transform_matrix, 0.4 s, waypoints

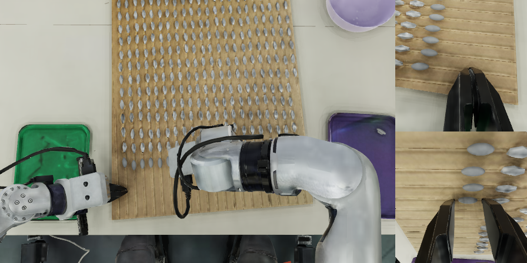R 252 -56 19, 2 -19 -98, 99 12 0, 27. L 196 137 16, 16 -75 -64, -98 -19 -2, 0. Camera 146 12 721, 22 -1 -98, 2 -100 1
right matrix: -0.123 0.992 0.021 0.252 0.975 0.125 -0.186 -0.056 -0.188 -0.002 -0.982 0.019; gripper: 0.027
left matrix: 0.109 -0.981 0.161 0.196 -0.629 -0.193 -0.753 0.137 0.770 -0.019 -0.638 0.016; gripper: 0.000

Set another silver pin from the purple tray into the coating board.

right matrix: -0.058 0.998 0.012 0.254 0.982 0.059 -0.178 -0.061 -0.179 0.002 -0.984 0.029; gripper: 0.026
left matrix: 0.129 -0.981 0.144 0.191 -0.649 -0.193 -0.736 0.141 0.750 0.002 -0.662 0.008
